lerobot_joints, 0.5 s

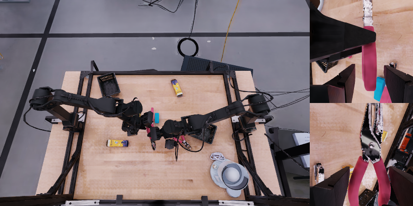R joints 11 106 65 1 8 -99, -66 33 116, 0 78 -63, -28 60 75, 44. L joints -1 88 58 -21 9 87, -34 60 139, -17 -62 -77, -3 78 -62, 33. Camera -303 11 1034, 41 1 -91, 1 -100 -1
{"right_j1.pos": 10.5, "right_j2.pos": 105.8, "right_j3.pos": 65.2, "right_j4.pos": 0.9, "right_j5.pos": 7.9, "right_j6.pos": -99.0, "right_grip.pos": 52, "left_j1.pos": -0.7, "left_j2.pos": 88.3, "left_j3.pos": 58.2, "left_j4.pos": -21.0, "left_j5.pos": 9.3, "left_j6.pos": 86.9, "left_grip.pos": 38}

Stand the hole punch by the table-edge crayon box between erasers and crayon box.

{"right_j1.pos": 10.5, "right_j2.pos": 105.8, "right_j3.pos": 65.2, "right_j4.pos": 1.0, "right_j5.pos": 7.9, "right_j6.pos": -99.2, "right_grip.pos": 0, "left_j1.pos": -0.8, "left_j2.pos": 88.4, "left_j3.pos": 58.3, "left_j4.pos": -21.1, "left_j5.pos": 9.2, "left_j6.pos": 86.7, "left_grip.pos": 0}
